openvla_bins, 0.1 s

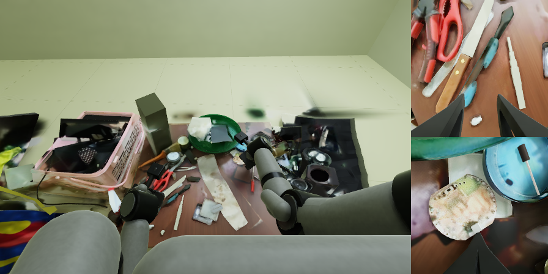R 183 104 881, -9 36 93, 83 -49 27, 0. L -162 211 670, 16 33 93, 93 27 -26, 33. Base. Camera 725, 0 -69 -72

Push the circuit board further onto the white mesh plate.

127 127 128 128 128 128 0 128 128 128 128 128 128 98 128 128 128
